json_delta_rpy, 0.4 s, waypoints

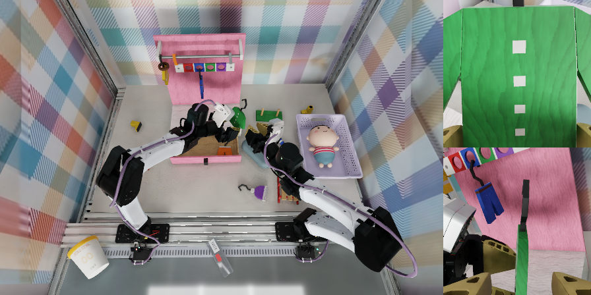R 307 -115 277, 89 46 2, 44 -85 -29, 35. L 371 -48 205, 41 -83 -37, -88 -47 7, 63. Camera -161 1 954, 50 0 -87, -1 -100 -1

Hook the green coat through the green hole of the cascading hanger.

{"right": {"position": {"x": 0.0, "y": 0.0, "z": -0.3}, "rotation": {"roll": 0.0, "pitch": 0.1, "yaw": 0.0}, "grip": 0.37}, "left": {"position": {"x": 4.0, "y": -6.2, "z": 18.6}, "rotation": {"roll": -3.2, "pitch": -2.9, "yaw": -0.9}, "grip": 0.23}}
